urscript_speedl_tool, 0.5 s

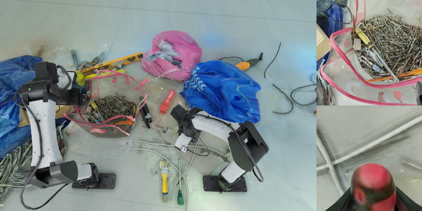R 158 910 365, 12 99 7, -85 6 52, 38. L -349 649 434, 1 87 49, 100 -1 -2, 98. Camera 956, 0 85 52, 100 0 0

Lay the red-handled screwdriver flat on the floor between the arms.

speedl(in_tool([0.263, 0.088, -0.065, -0.05, -0.02, -0.37]), a=5) # right
rq_move(255) # right
speedl(in_tool([0.000, 0.000, 0.000, 0.00, 0.00, 0.00]), a=5) # left
rq_move(0) # left
